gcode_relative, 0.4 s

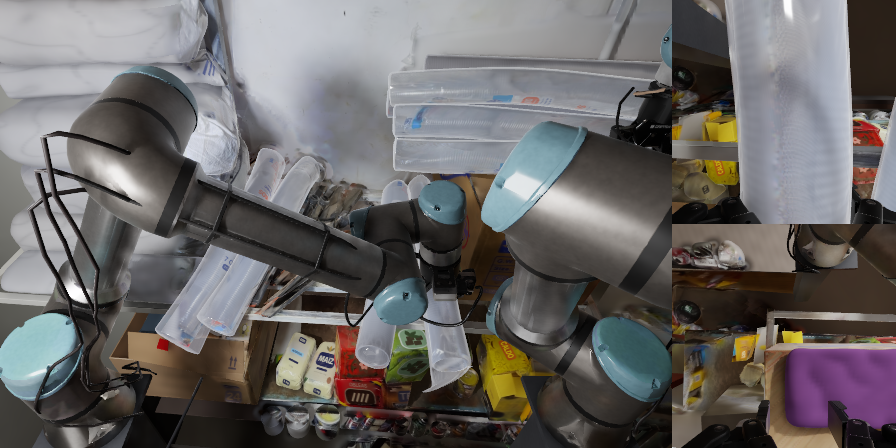R 307 -567 348, 0 0 -100, 4 100 0, 51. L 215 -221 81, 13 -14 -98, 9 99 -13, 69. Camera -344 -12 771, 76 1 -65, 1 -100 -1

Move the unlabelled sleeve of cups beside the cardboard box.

T1 G91 G1 X0.0 Y0.0 Z0.0 A0.0 B0.0 C0.0 S51.1
T2 G91 G1 X0.3 Y0.0 Z-24.4 A0.4 B-0.2 C-0.1 S28.7
